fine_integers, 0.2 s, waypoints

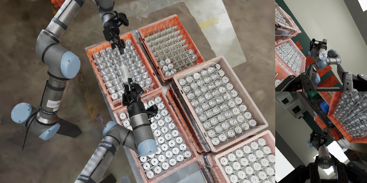R 529 -10 444, 39 91 -14, -60 14 -79, 35. L 601 163 421, -39 -91 14, -45 32 83, 63. Camera 370 -273 1265, 19 24 -95, 78 -63 0
52878,-968,44398,-14800,8629,1884,3546,60082,16286,42146,12667,-6685,1402,6257

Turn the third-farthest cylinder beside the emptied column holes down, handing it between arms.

52891,-997,44426,-14762,8606,1850,12,59980,15945,42222,12662,-6699,1411,6173
